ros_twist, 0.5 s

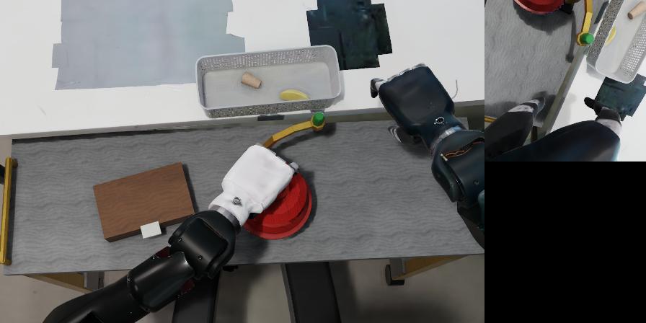R 500 -211 134, 21 10 -97, 88 42 23, 50, tips -3 83 170, -4 153 178, -13 98 123, -34 102 116, -48 104 110. L 398 -41 51, 2 -10 -99, 71 -70 8, 47, tips 2 118 134, 1 189 137, 10 127 91, 27 127 89, 49 130 87. Camera 172 20 1004, 28 -1 -96, -4 -100 0

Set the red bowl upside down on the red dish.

right_twist: {linear: {x: 0.000, y: 0.000, z: 0.000}, angular: {x: 0.00, y: 0.00, z: 0.00}}
right_gripper: {position: 0.047}
right_thumb: {thumb_x: 0.000, thumb_y: 0.000, thumb_z: 0.000}
right_index: {index_x: 0.000, index_y: 0.000, index_z: 0.000}
right_middle: {middle_x: 0.000, middle_y: 0.000, middle_z: 0.000}
right_ring: {ring_x: 0.000, ring_y: 0.000, ring_z: 0.000}
right_little: {little_x: 0.000, little_y: 0.000, little_z: 0.000}
left_twist: {linear: {x: -0.002, y: 0.000, z: -0.034}, angular: {x: 0.07, y: 0.07, z: -0.02}}
left_gripper: {position: 0.000}
left_thumb: {thumb_x: 0.000, thumb_y: 0.000, thumb_z: 0.000}
left_index: {index_x: 0.000, index_y: 0.000, index_z: 0.000}
left_middle: {middle_x: 0.000, middle_y: 0.000, middle_z: 0.000}
left_ring: {ring_x: 0.000, ring_y: 0.000, ring_z: 0.000}
left_little: {little_x: 0.000, little_y: 0.000, little_z: 0.000}
